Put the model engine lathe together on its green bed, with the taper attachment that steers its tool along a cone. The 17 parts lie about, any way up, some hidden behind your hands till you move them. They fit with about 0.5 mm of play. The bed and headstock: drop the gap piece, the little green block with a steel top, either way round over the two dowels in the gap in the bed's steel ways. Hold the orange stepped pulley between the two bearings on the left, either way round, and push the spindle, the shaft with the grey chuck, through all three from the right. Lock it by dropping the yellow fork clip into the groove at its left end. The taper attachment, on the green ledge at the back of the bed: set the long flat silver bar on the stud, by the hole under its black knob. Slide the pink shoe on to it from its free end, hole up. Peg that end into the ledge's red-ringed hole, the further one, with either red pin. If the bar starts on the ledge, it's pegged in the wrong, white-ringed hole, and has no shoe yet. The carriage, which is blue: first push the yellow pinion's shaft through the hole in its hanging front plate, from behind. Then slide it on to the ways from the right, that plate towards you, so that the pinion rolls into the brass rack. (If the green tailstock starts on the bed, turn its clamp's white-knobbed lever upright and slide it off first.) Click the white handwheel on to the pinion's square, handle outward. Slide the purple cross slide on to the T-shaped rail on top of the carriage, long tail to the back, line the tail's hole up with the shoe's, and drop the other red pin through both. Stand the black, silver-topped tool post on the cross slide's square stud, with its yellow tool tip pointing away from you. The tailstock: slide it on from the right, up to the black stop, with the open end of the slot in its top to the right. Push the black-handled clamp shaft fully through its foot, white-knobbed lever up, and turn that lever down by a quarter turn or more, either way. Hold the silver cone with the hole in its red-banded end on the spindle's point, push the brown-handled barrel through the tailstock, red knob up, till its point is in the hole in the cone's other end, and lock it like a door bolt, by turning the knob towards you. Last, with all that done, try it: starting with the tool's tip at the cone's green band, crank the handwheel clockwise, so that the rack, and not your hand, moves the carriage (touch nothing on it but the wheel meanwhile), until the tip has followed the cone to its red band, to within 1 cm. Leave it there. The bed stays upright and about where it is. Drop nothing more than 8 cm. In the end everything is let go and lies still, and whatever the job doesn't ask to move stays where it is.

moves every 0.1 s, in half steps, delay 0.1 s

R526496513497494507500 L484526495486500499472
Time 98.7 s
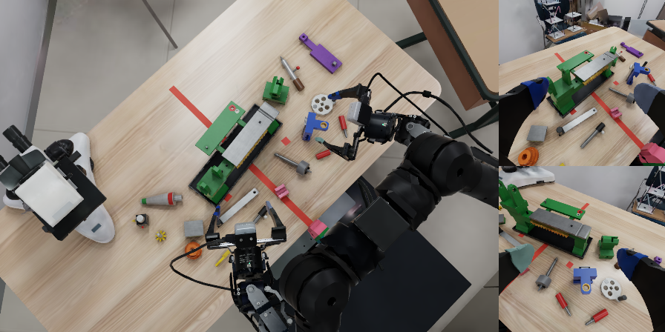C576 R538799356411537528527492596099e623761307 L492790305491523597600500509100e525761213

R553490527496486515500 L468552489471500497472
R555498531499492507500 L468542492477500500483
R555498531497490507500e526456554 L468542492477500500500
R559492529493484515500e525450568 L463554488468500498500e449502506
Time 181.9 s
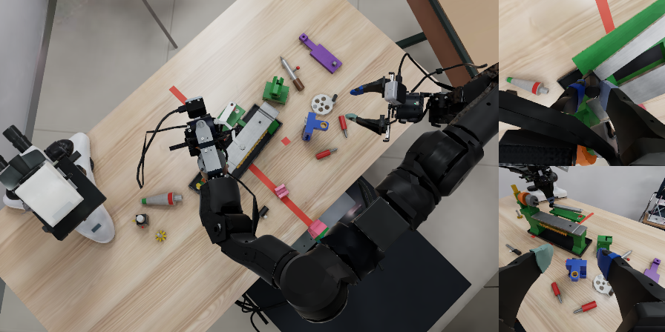C576 R554797363404523514515502599053e618732349 L470819346496599516596500527016e487761287

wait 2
L500504497
L500506497502502501490
L500508497
L500510497502502501490
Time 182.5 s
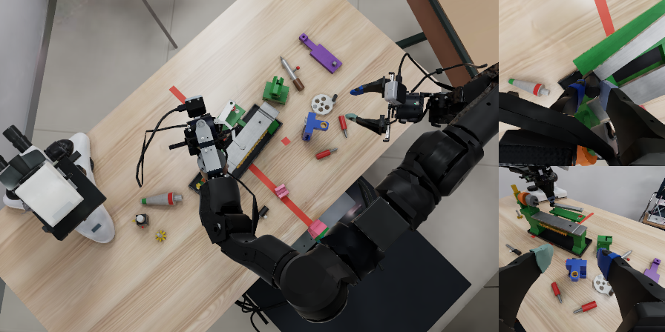C576 R554797363404523514515502599053e618732349 L469819347495598518597501526016e487761287

L501510496
L502510494
L503510497
L504510498
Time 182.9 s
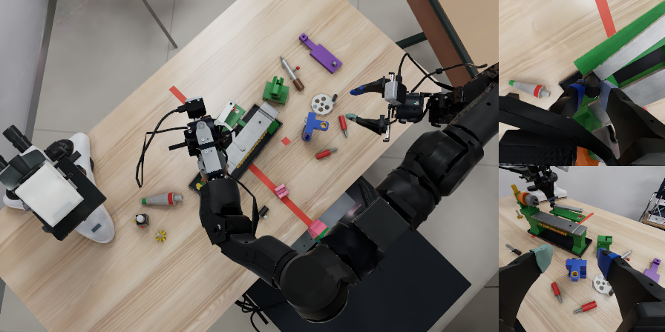C576 R554797363404523514515502599053e618732349 L469820347494598518597501526016e487761286

L505514497
L505514497
L505518497
L506520499
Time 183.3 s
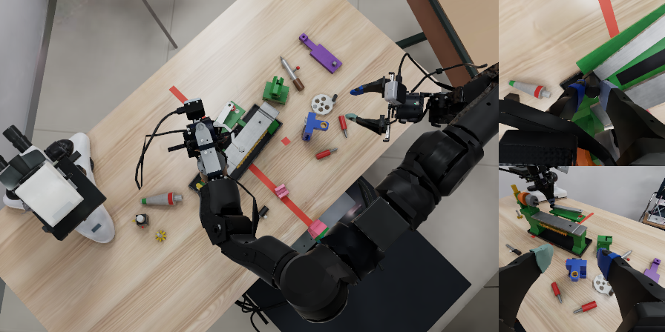C576 R554797363404523514515502599053e618732349 L468821347493598518597502526016e487761286

L506522499e500498503
L505522497e498500499
L505522491
L506522489
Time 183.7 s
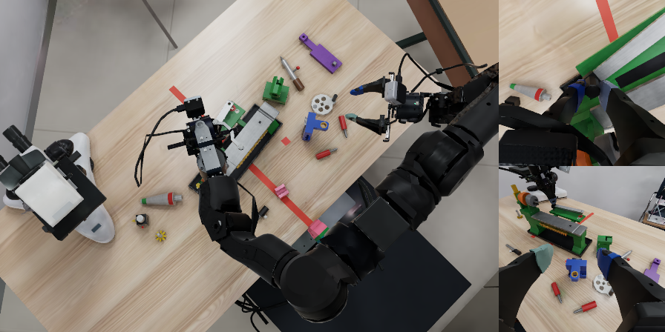C576 R554797363404523514515502599053e618732349 L468821348494598519597501526016e487760287

L509520489
L507520488
L507520488
L509520489
L507520488
L507520488
L507520488
L507520488
L507520488
L507520488
L507512488503500500490
L508506486507500501490
